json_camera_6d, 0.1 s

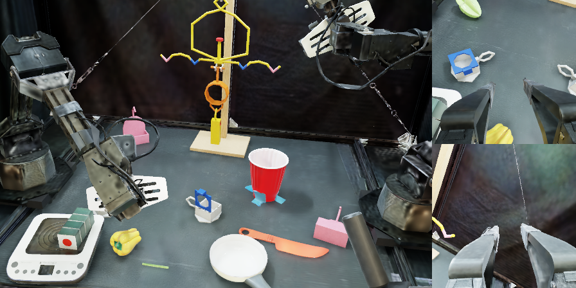R 235 -271 903, -12 -47 88, 86 -49 -15, 25. L -179 107 873, -11 4 99, 98 -13 12, 32. Camera 618, 4 -88 -47
{"right": {"position": [0.235, -0.271, 0.903], "rotation": [-0.495, -0.737, -0.459, 0.861, -0.487, -0.147], "gripper": 0.025}, "left": {"position": [-0.179, 0.107, 0.873], "rotation": [-0.137, -0.990, 0.023, 0.984, -0.133, 0.118], "gripper": 0.032}}

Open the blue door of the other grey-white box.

{"right": {"position": [0.235, -0.271, 0.903], "rotation": [-0.497, -0.737, -0.459, 0.860, -0.488, -0.148], "gripper": 0.025}, "left": {"position": [-0.196, 0.106, 0.877], "rotation": [-0.235, -0.966, 0.105, 0.935, -0.195, 0.296], "gripper": 0.033}}
